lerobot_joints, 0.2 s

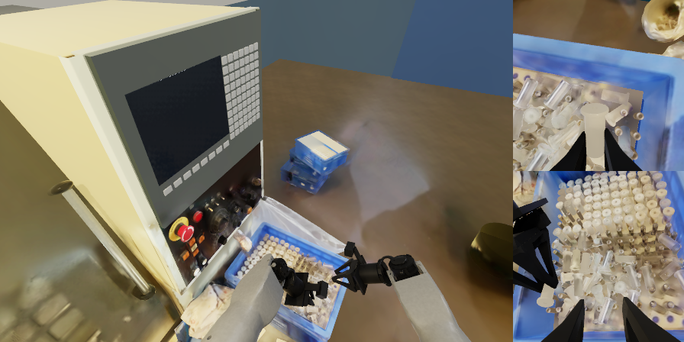R joints -5 -14 1 76 16 -22 68, 562 -185 241, 27 72 -64, 81 -53 -26, 30. L joints 18 5 -35 -63 -39 -4 67, 508 -98 182, -11 -59 -80, -94 32 -10, 14. Torso joints -45. Base. Camera 155 61 1049, 76 1 -65, -1 -100 -3
{"right_j1.pos": -4.8, "right_j2.pos": -14.4, "right_j3.pos": 1.5, "right_j4.pos": 75.9, "right_j5.pos": 15.9, "right_j6.pos": -22.5, "right_j7.pos": 68.1, "right_grip.pos": 34, "left_j1.pos": 17.9, "left_j2.pos": 5.0, "left_j3.pos": -34.7, "left_j4.pos": -63.0, "left_j5.pos": -39.3, "left_j6.pos": -3.9, "left_j7.pos": 67.4, "left_grip.pos": 15, "t1.pos": -44.9, "forward.pos": 0.0, "left.pos": 0.0, "turn_left.pos": 0.0}

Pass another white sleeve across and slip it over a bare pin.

{"right_j1.pos": -4.3, "right_j2.pos": -14.3, "right_j3.pos": 1.4, "right_j4.pos": 77.2, "right_j5.pos": 16.0, "right_j6.pos": -23.1, "right_j7.pos": 67.9, "right_grip.pos": 35, "left_j1.pos": 16.6, "left_j2.pos": 6.2, "left_j3.pos": -33.1, "left_j4.pos": -63.5, "left_j5.pos": -33.2, "left_j6.pos": -6.7, "left_j7.pos": 66.2, "left_grip.pos": 9, "t1.pos": -44.9, "forward.pos": 0.0, "left.pos": 0.0, "turn_left.pos": 0.0}
